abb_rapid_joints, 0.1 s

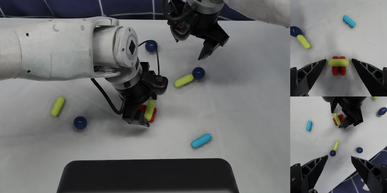R joints 5 -66 -21 -64 13 -12 71, 517 -104 144, -2 8 -100, 65 76 5, 64. L joints 4 -68 30 -80 -43 23 -40, 403 -7 34, -8 -33 -94, -97 25 0, 71. Camera -1 4 867, 47 0 -88, 1 -100 1
T_ROB_R: MoveAbsJ [5.3,-66.1,-21.2,-64.3,12.6,-12.3,70.6], vmax, fine, tool0;
T_ROB_R: g_MoveTo 63.9;
T_ROB_L: MoveAbsJ [4.0,-68.2,30.0,-80.3,-43.4,22.6,-40.4], vmax, fine, tool0;
T_ROB_L: g_MoveTo 71.2;

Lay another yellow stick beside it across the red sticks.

T_ROB_R: g_MoveTo 64.5;
T_ROB_L: MoveAbsJ [2.0,-67.3,29.4,-82.2,-44.0,23.8,-41.4], vmax, fine, tool0;
T_ROB_L: g_MoveTo 72.5;
